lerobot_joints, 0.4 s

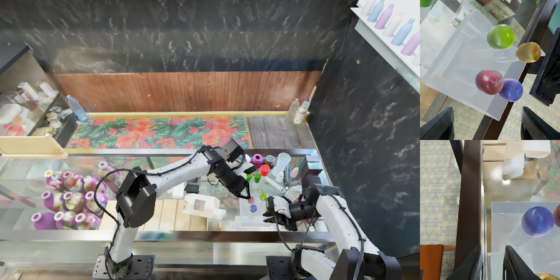R joints -9 65 36 -70 -49 -101, 142 -204 108, 3 76 -65, 100 -4 0, 18. L joints -51 120 102 -50 32 -7, 232 -124 123, -22 -58 -78, -71 -46 54, 55. Camera -106 -11 859, 63 2 -78, 1 -100 -1
{"right_j1.pos": -9.0, "right_j2.pos": 64.5, "right_j3.pos": 36.3, "right_j4.pos": -70.2, "right_j5.pos": -49.0, "right_j6.pos": -100.9, "right_grip.pos": 18, "left_j1.pos": -51.2, "left_j2.pos": 119.9, "left_j3.pos": 101.8, "left_j4.pos": -49.9, "left_j5.pos": 32.5, "left_j6.pos": -6.9, "left_grip.pos": 57}

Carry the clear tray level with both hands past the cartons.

{"right_j1.pos": -9.0, "right_j2.pos": 64.5, "right_j3.pos": 36.3, "right_j4.pos": -70.2, "right_j5.pos": -49.0, "right_j6.pos": -100.9, "right_grip.pos": 18, "left_j1.pos": -52.1, "left_j2.pos": 117.1, "left_j3.pos": 97.6, "left_j4.pos": -38.8, "left_j5.pos": 24.6, "left_j6.pos": 26.2, "left_grip.pos": 57}
